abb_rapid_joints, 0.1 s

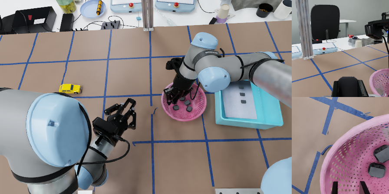R joints 97 -70 105 -112 -73 -17, 473 -98 91, -25 28 -93, 32 -88 -35, 30. L joints -100 -131 -149 91 72 2, 430 74 189, 87 -48 -14, -48 -88 1, 25. Camera 167 -10 806, 42 4 -91, -2 -100 -5
T_ROB_R: MoveAbsJ [97.0,-70.5,105.4,-111.6,-72.7,-17.2], vmax, fine, tool0;
T_ROB_R: g_MoveTo 30.0;
T_ROB_L: MoveAbsJ [-100.4,-130.8,-149.4,90.7,71.8,2.4], vmax, fine, tool0;
T_ROB_L: g_MoveTo 25.0;

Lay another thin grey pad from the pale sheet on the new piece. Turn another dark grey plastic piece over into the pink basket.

T_ROB_R: MoveAbsJ [94.2,-65.8,97.7,-95.6,-63.1,-31.2], vmax, fine, tool0;
T_ROB_R: g_MoveTo 37.5;
T_ROB_L: MoveAbsJ [-105.8,-136.0,-145.3,97.2,76.5,0.6], vmax, fine, tool0;
T_ROB_L: g_MoveTo 0.0;
